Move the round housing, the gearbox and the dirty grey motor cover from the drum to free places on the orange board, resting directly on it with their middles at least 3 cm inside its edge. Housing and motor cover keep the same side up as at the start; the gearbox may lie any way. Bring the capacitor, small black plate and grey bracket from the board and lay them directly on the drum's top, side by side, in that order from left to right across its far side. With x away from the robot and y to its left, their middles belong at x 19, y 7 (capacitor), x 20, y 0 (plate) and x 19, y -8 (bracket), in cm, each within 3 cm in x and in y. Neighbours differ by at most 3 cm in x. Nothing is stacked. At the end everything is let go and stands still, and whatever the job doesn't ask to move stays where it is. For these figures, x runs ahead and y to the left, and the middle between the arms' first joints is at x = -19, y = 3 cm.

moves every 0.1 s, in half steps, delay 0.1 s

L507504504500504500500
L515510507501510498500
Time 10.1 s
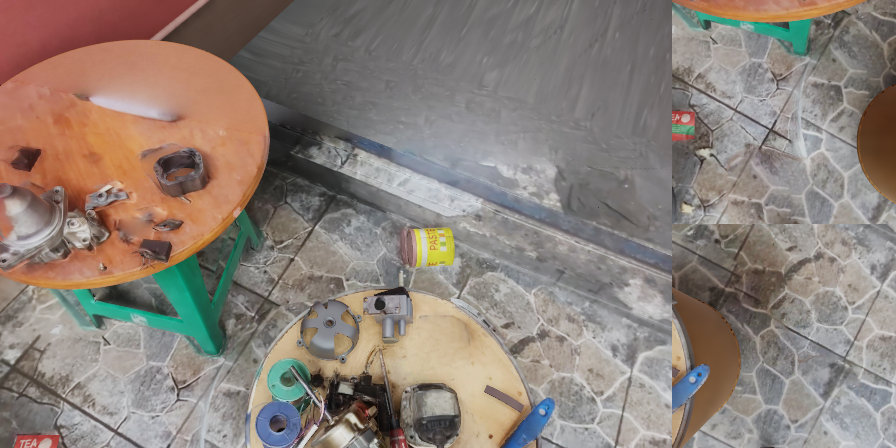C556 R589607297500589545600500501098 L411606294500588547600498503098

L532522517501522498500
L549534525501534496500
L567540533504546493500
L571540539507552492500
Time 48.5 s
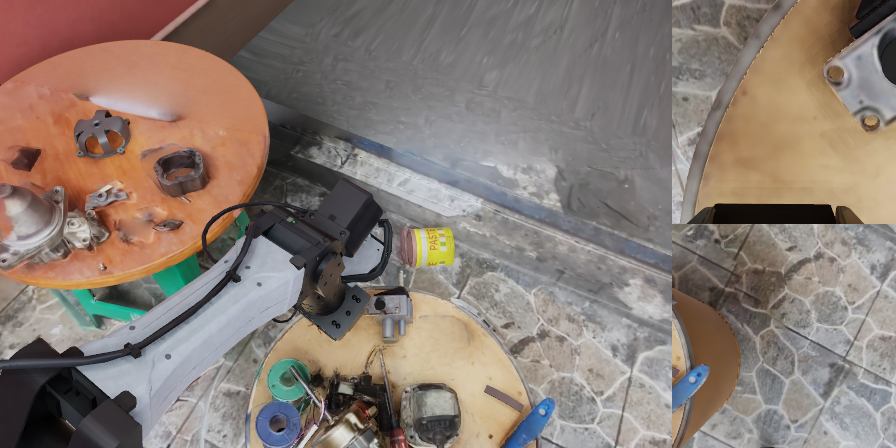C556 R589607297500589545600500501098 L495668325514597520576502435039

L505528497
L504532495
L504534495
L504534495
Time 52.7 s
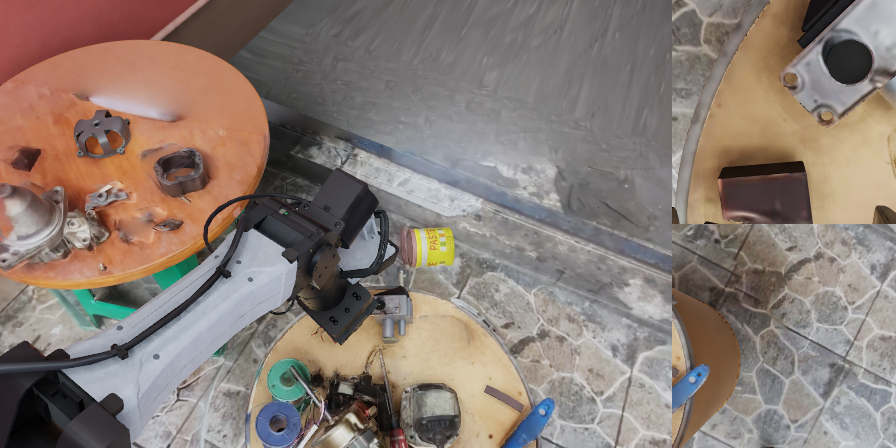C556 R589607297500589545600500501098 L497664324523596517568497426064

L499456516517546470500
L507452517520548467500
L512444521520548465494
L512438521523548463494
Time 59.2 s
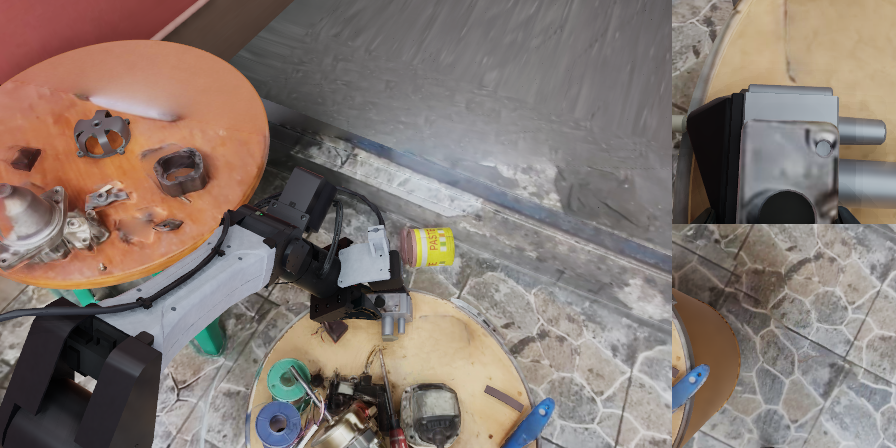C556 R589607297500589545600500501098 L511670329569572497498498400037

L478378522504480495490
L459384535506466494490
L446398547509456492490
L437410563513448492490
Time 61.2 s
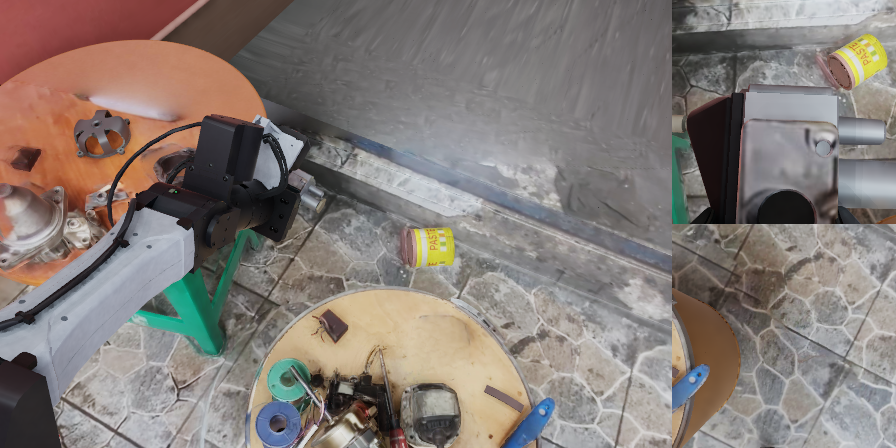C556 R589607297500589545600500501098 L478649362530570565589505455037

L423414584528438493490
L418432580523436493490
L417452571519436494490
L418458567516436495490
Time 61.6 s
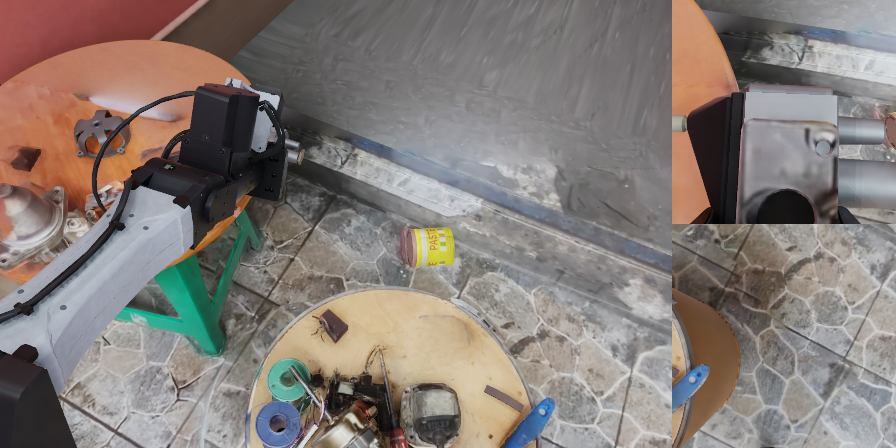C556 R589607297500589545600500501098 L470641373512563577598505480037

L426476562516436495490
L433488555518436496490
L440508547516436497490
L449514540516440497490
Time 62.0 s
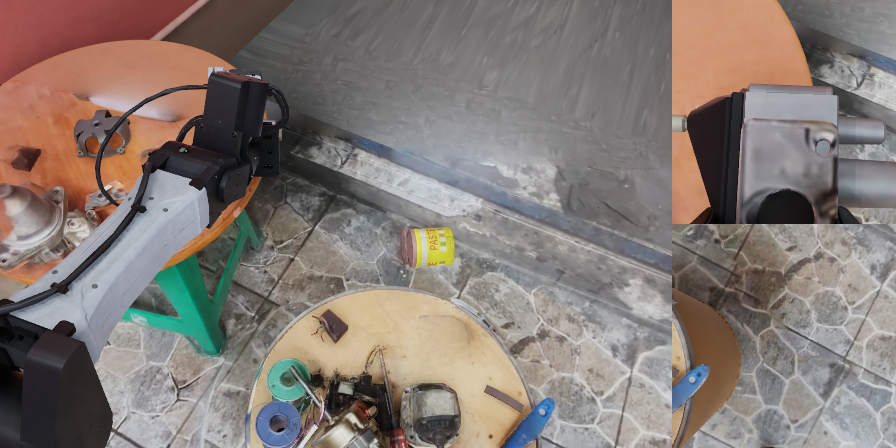C556 R589607297500589545600500501098 L463644382492561579600504507037

L458502530515450499490
L463492521517460499490
L473480518517468499490
L479474518519474500490
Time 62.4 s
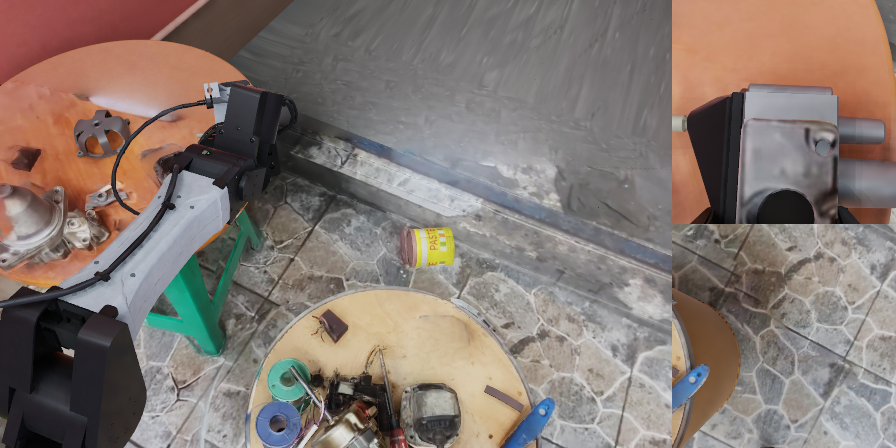C556 R589607297500589545600500501098 L458653386475560576596504528037

L483476518517478499490
L485474514515482501490
L485476512513486500490
L486482510510490501490
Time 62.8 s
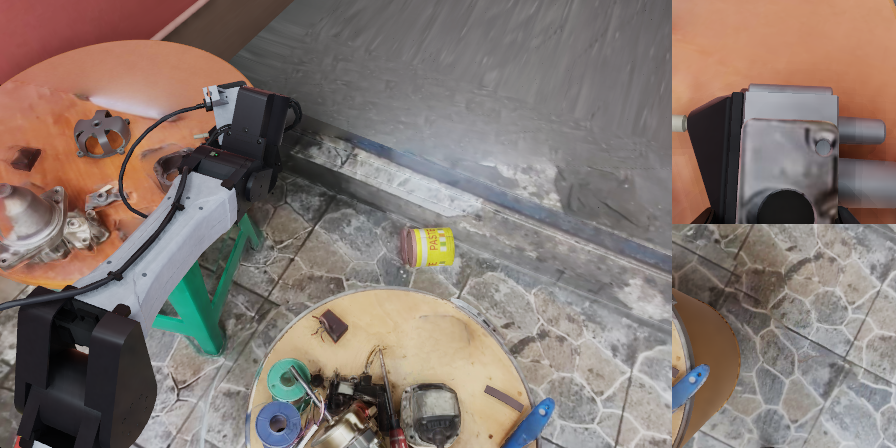C556 R589607297500589545600500501098 L457654388471558576594502535037

L487488508509492503490
L486494510509492503490
L486496510509492503490
L485496508509492503490
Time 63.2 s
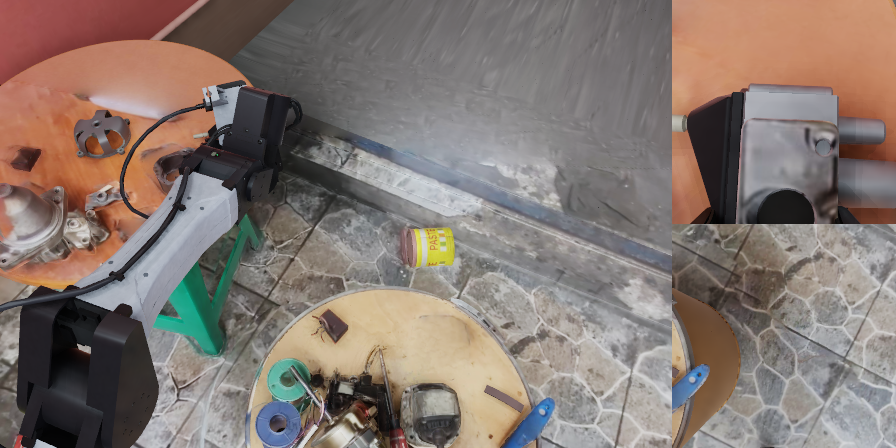C556 R589607297500589545600500501098 L457654388470557576594502535037

L485496506508492503490
L486496504505492504490
L487496502503494503490
L484494503503494503490
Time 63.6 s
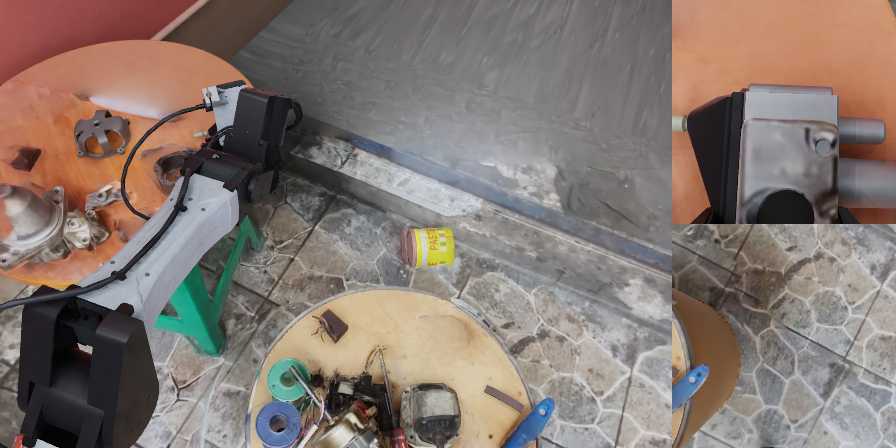C556 R589607297500589545600500501098 L457654389470556577593501536037

L487496502503494503490
L487494502503494503490
L487496502503494503490
L485494501503494503490
L487496502503494503490
L487496502503494503490
L487494502503494503490
L485494501503494503490
L487494502503494503490
L487496502503494503490
L485494501503494503490
L485496501503494503490
L487496502503494503490
L485496501503494503490
L487496502503494503490
L487496502503494503490
L487494502503494503490
L485494501503494503490
L487494502503494503490
L487494502503494503490
L485496501503494503518
L487494502503494503518
L487494502503494503516
L486494504503494503500
L485494501503494503500
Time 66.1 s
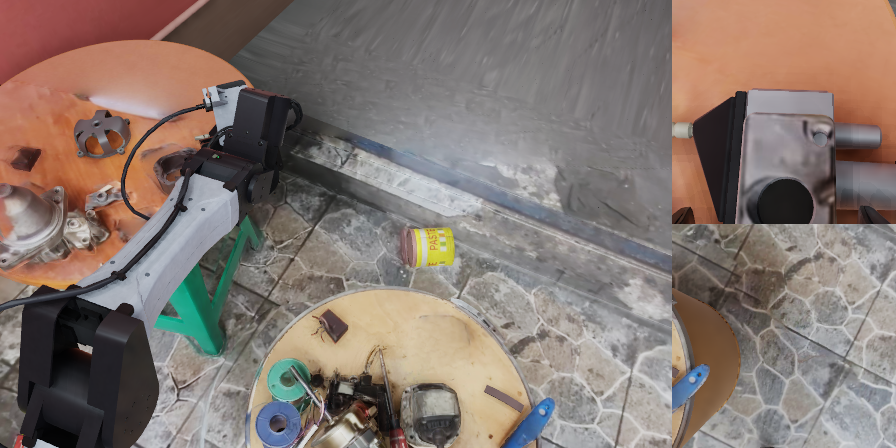C556 R589607297500589545600500501098 L457654389470556577593501536053

L487494502503494503500
L494474487505494504500
L503454473505494504500
L510424451503498503500
L519374437508502503500
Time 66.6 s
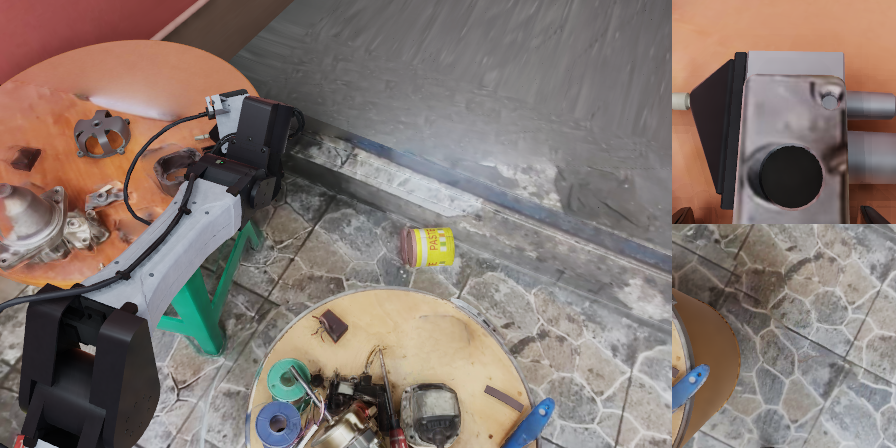C556 R589607297500589545600500501098 L457657387469558575593503536053

L501370441505518504500
L477384454503530503500
L459418465499540504500
L451442477496546505500
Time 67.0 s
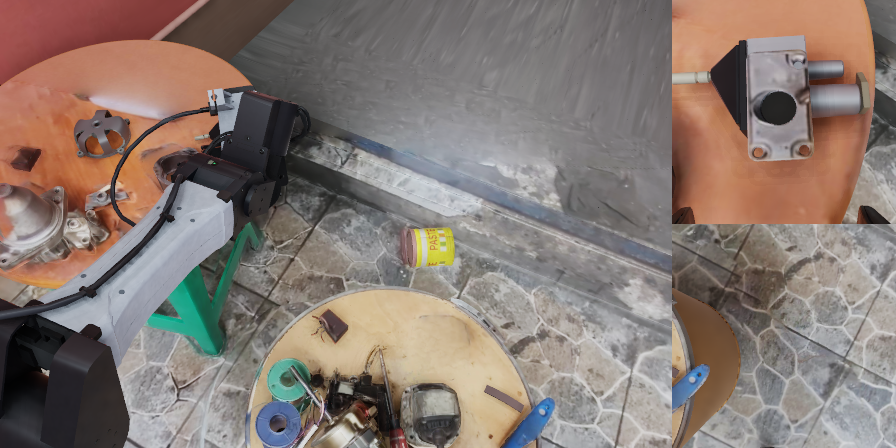C556 R589607297500589545600500501098 L460646376476560576596505526053

L451450481496550505500
L461446483498554506500
L471436480501558504482
L474432478501560504482
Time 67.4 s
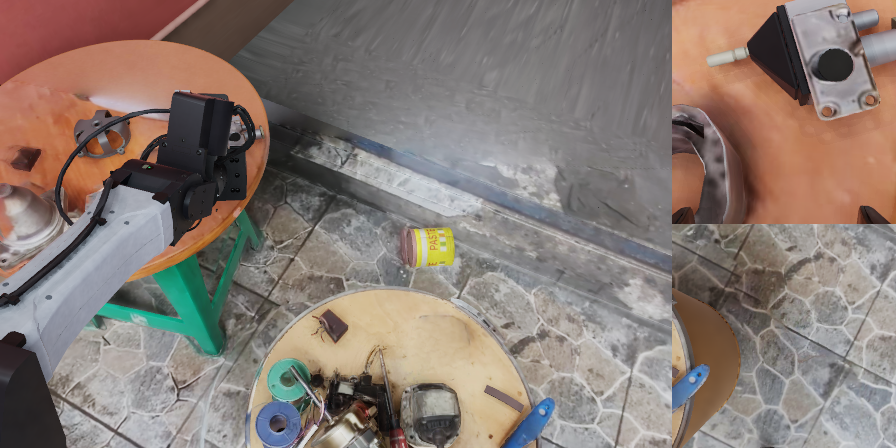C556 R589607297500589545600500501098 L451646371494568573600509500046

L472436476501560504491
L468444470498560506500
L469458462496560507500
L468464458493560508500
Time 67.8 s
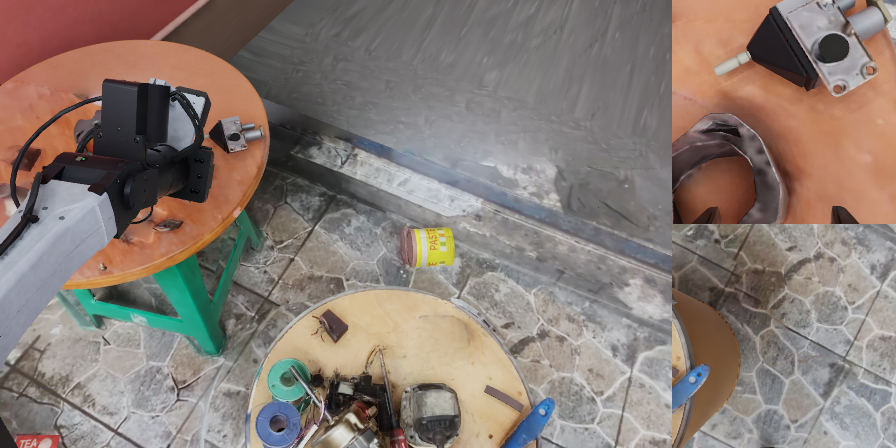C556 R589607297500589545600500501098 L446642370509570571597510478036

L470468456491560508500
L470464456492562506500
L471458461496562505500
L471468461494562504500
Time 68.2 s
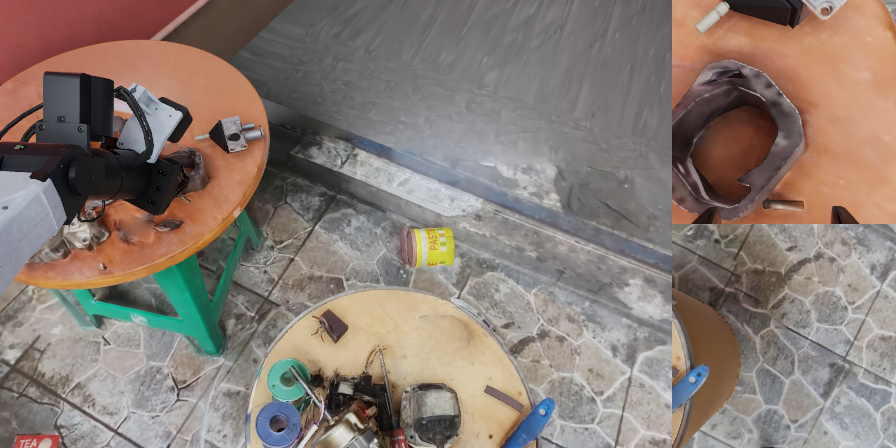C556 R589607297500589545600500501098 L440642364525576560588509453036

L472490457490562505500
L474506453485562506500
L471514448483562507500
L470512445484562505500
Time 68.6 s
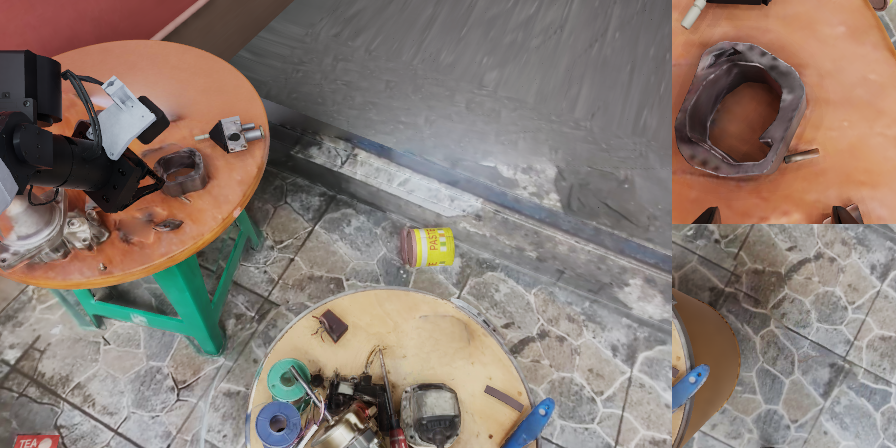C556 R589607297500589545600500501098 L434640361537579549571510431036

L470508444484560505500
L476508441482558502500
L485506444485544501500
L502512450486530497500
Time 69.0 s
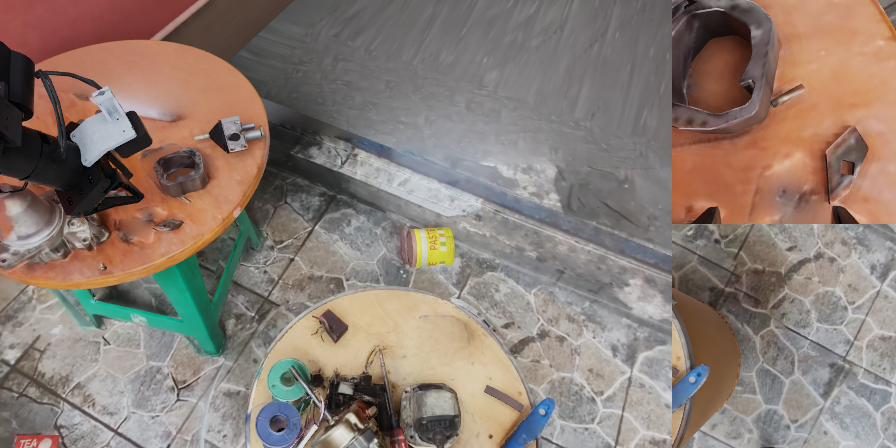C556 R589607297500589545600500501098 L428642358543584534551508414036

L513514456489520496500
L515510473494512494500
L515510480497508495500
L513504486499506496500
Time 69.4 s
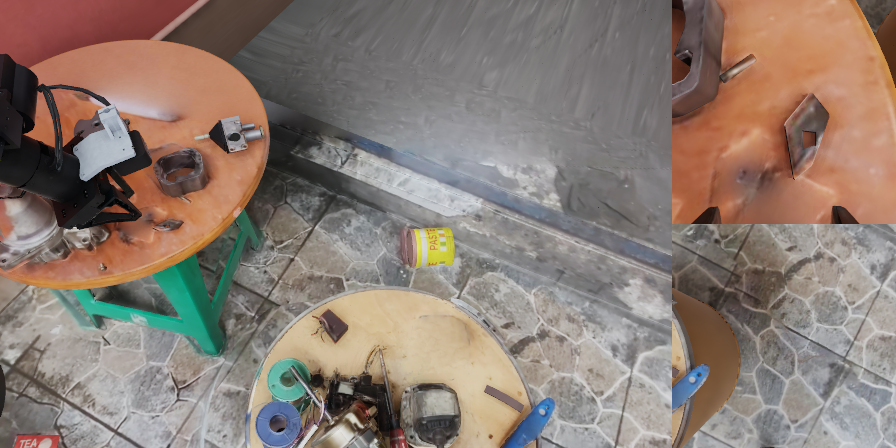C556 R589607297500589545600500501098 L428646353545586525543503410036

L514496490504506495500
L516480495508506496500
L516476497509506497500
L514466496509504497500
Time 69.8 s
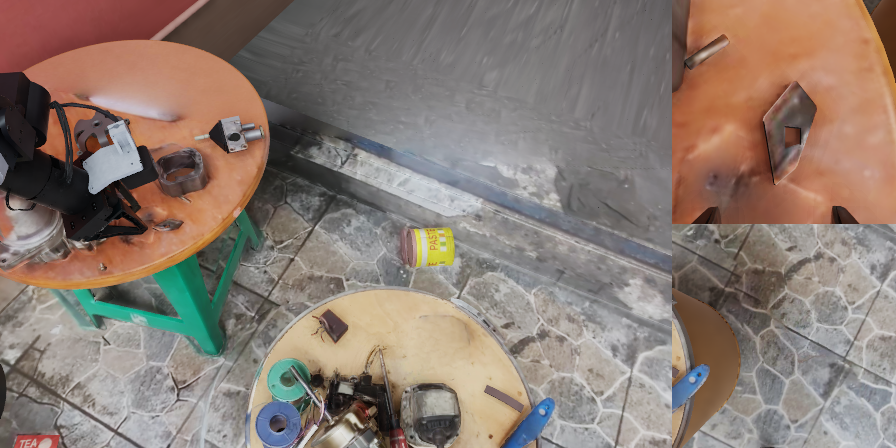C556 R589607297500589545600500501098 L429652352546586521543500409036

L510462495509504497500
L506458494509502497500
L506458494509502497500
L507458492508502496500
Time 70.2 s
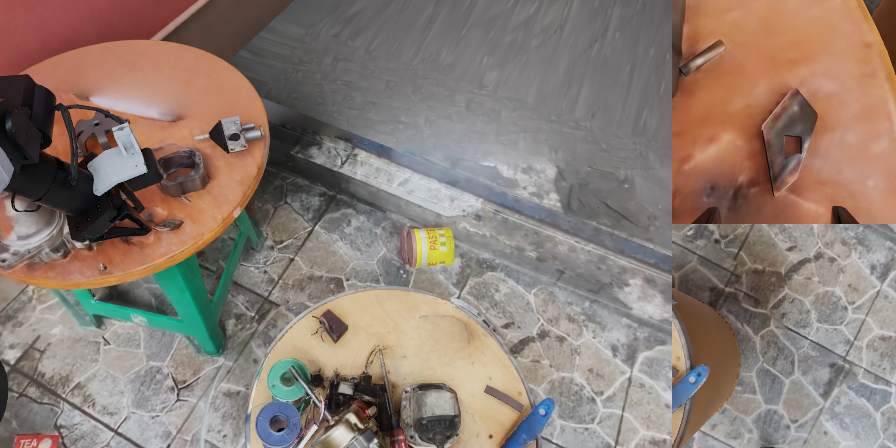C556 R589607297500589545600500501098 L430653352546586521542500409036

L506456494509502497500
L506454494508502496500
L506456494508502496500
L506454494508502496500
L506456494508502496500
L506456494508502496500
L506454494508502496500
L506454494508502496500
L506454494508502496500
L506456494508502496500
L506454494508502496500
L506456494508502496500
L506460494508502496500
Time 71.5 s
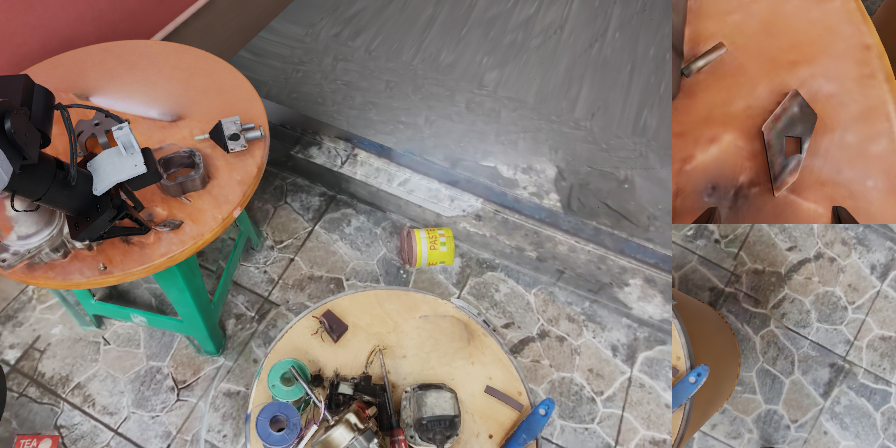C556 R589607297500589545600500501098 L430652352546586522542501409036

L506462496508502496500
L506464496508502496500
L506466494506502496500
L504468493505502497500
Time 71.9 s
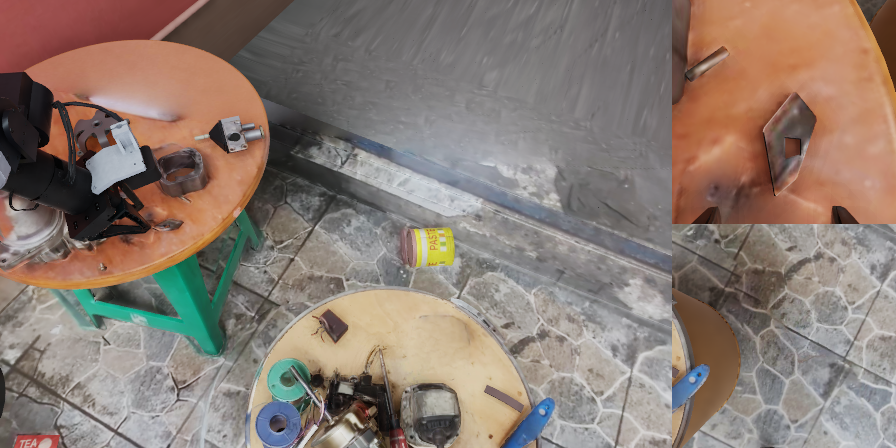C556 R589607297500589545600500501098 L430652352546586523542501409036

L504468493505502497500
L504468493505502497500
L504468493505502497500
L504468493505502497500
L506470496505502497500
L504480495
L503492499
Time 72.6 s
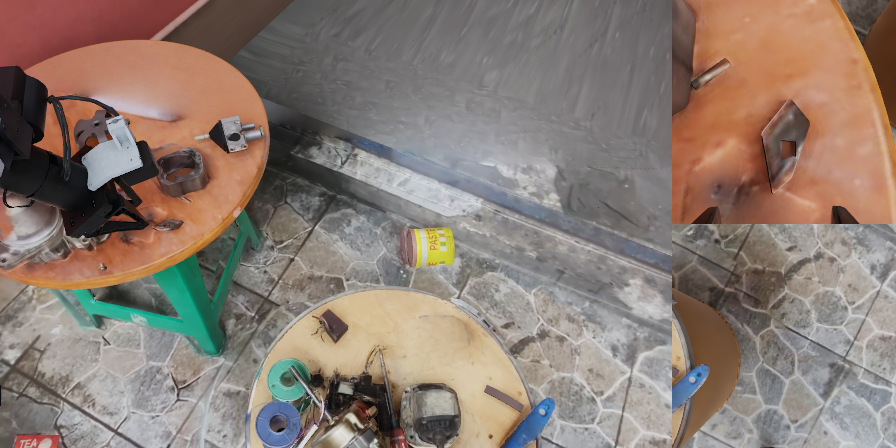C556 R589607297500589545600500501098 L430648352547585524542503409036

hold
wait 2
L504508501
L507512504501502496500
L509514505
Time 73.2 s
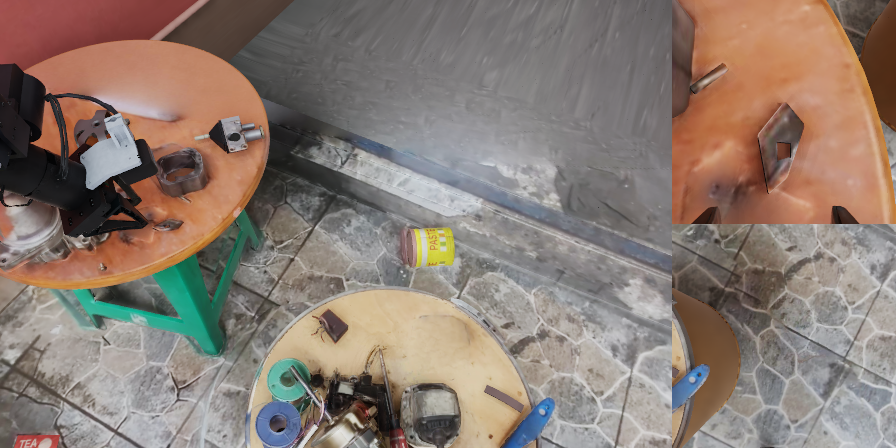C556 R589607297500589545600500501098 L431647351547585524541503409036

L511520506
L513524506501502496500
L513522506
L515522507
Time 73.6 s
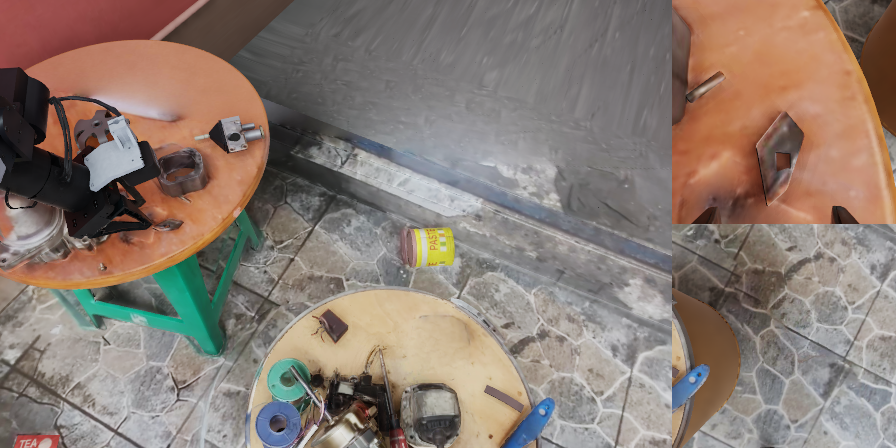C556 R589607297500589545600500501098 L432649352549584524541503409036

L514520509503502497500
L513518506
L513518506
L512518508501500496500
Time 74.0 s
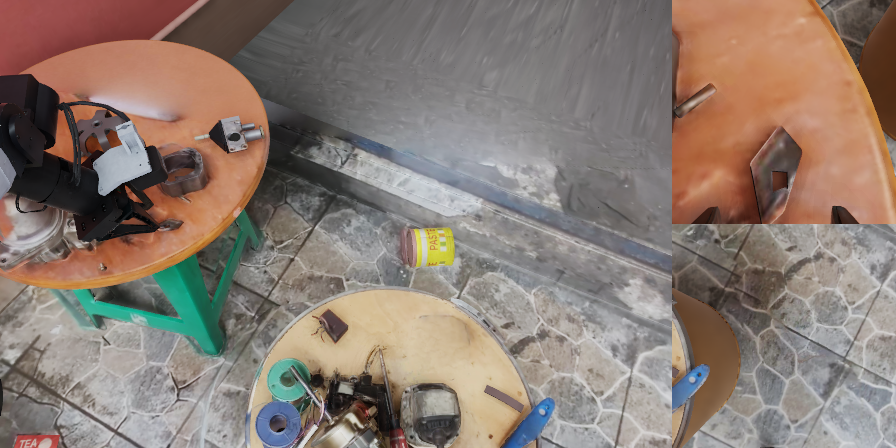C556 R589607297500589545600500501098 L434651352550583524539503408036

L510518508
L511520506
L511526506
L509526503499498497500
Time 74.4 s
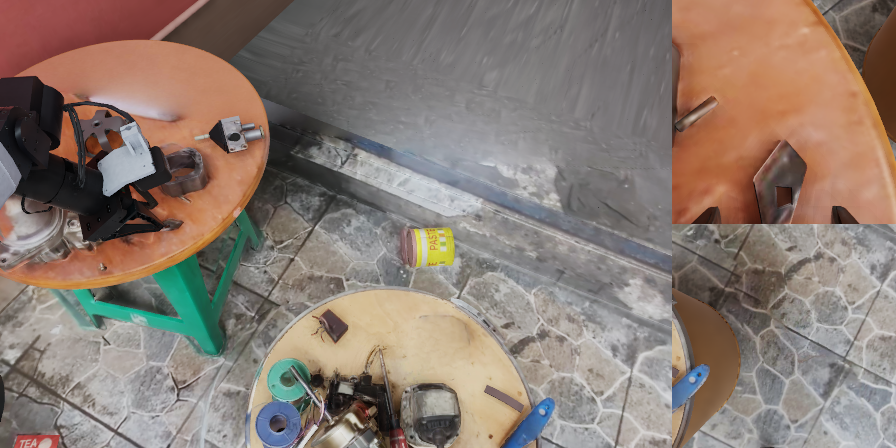C556 R589607297500589545600500501098 L435652353551582525539504408036

L511526506
L509528505
L508522507
L508522507
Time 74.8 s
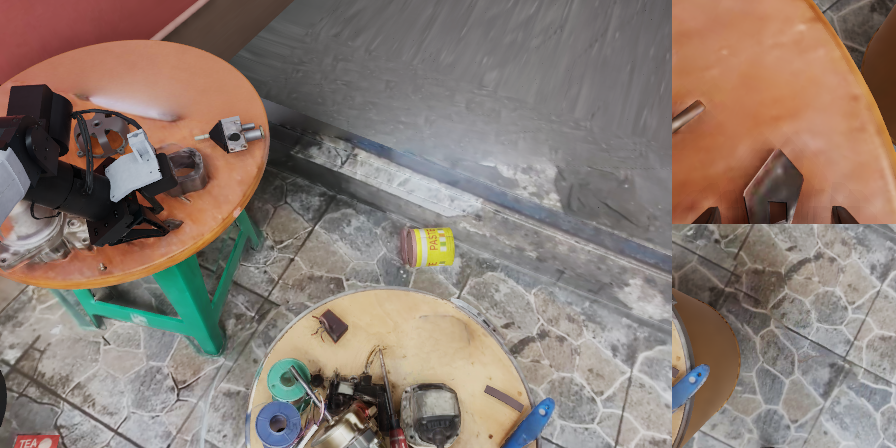C556 R589607297500589545600500501098 L436655353552582524538503408036

L507524504
L508526503
L506526502
L506524502
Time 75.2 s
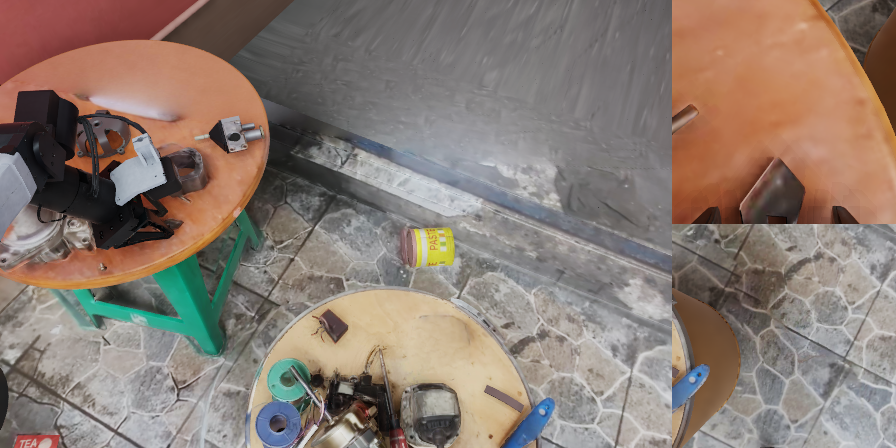C556 R589607297500589545600500501098 L437657354552582525538503408036

L504524501
L503526499
L501528498
L501530496
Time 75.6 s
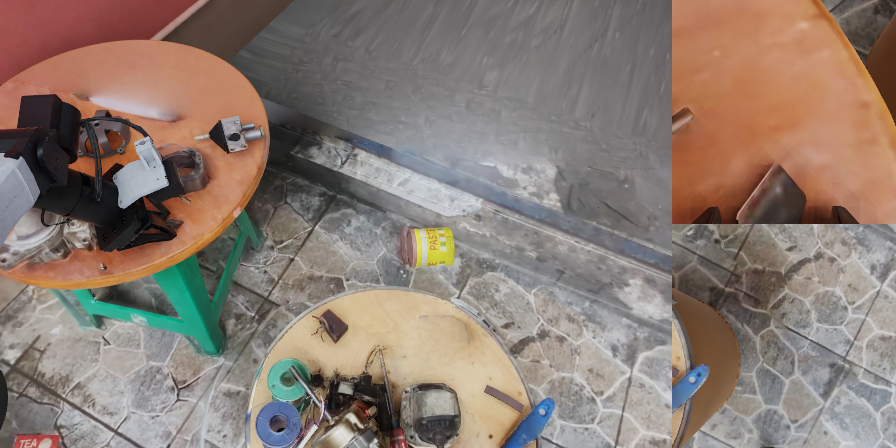C556 R589607297500589545600500501098 L437658354552581526538504408036

L499536496
L500500500500500500500
hold
hold
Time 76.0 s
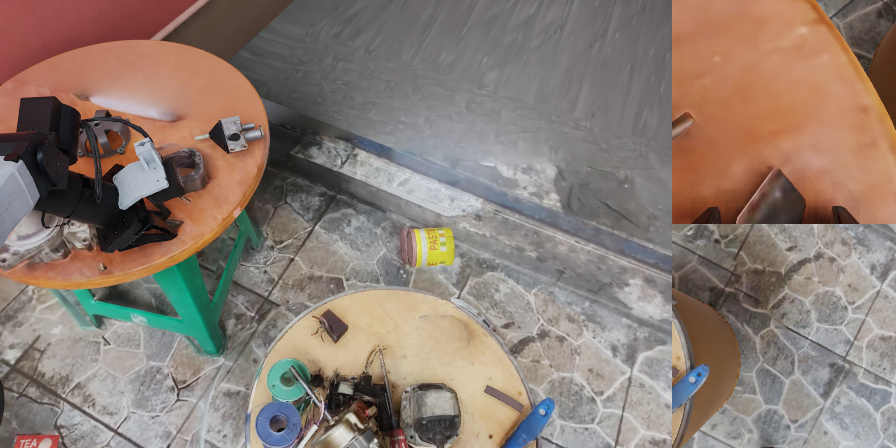C556 R589607297500589545600500501098 L437658354553581527538505408036

hold
L499504502
L499504502
L499504502
